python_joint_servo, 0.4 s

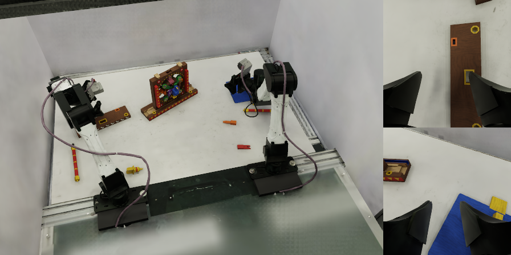R joints -8 116 43 61 -37 -7, 474 -274 72, 86 48 -17, 49 -87 0, 49. L joints 21 126 97 -57 54 99, 450 357 81, 34 -74 -58, -94 -28 -19, 85. Camera -595 162 1148, 61 -14 -78, -22 -98 0
right.servo_j([-0.135, 2.030, 0.749, 1.066, -0.639, -0.124])
right.gripper.move(0.049)
left.servo_j([0.365, 2.197, 1.697, -0.995, 0.950, 1.720])
left.gripper.move(0.085)

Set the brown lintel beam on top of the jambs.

right.servo_j([-0.135, 2.030, 0.747, 1.062, -0.638, -0.125])
right.gripper.move(0.050)
left.servo_j([0.384, 2.321, 1.694, -1.132, 1.041, 1.793])
